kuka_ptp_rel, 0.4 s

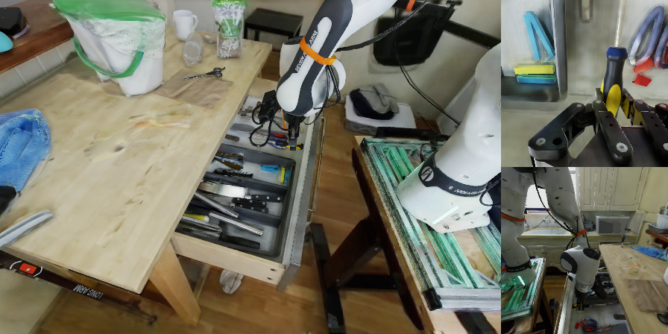R joints -6 27 -25 -144 23 158 139, 319 -248 -128, -16 4 -99, -19 -98 -1, 28. Camera 498 367 448, -4 -66 -75, -100 -1 6

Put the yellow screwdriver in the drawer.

PTP_REL {A1 -2.78, A2 3.88, A3 3.29, A4 1.81, A5 2.09, A6 2.45, A7 -1.35}
GRIP(0.3)
